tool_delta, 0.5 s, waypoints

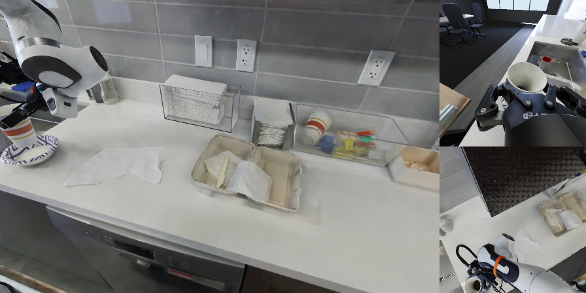R -607 345 546, -87 49 -11, -11 2 99, 80. Camera 667, 2 62 78, 100 -3 0

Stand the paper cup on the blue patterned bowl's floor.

R496505510499498498499
